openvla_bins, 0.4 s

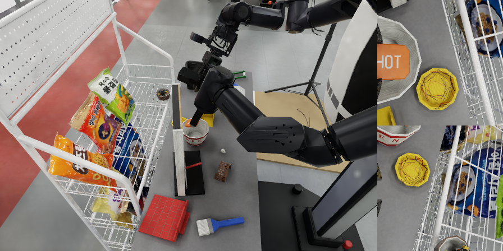R 32 -163 1045, -47 80 36, -21 -50 84, 24. L 26 -14 944, -28 57 77, 41 -66 63, 43. Camera 763, -1 -70 -71

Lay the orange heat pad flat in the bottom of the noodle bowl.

128 128 128 128 128 128 66 129 142 141 128 128 128 0
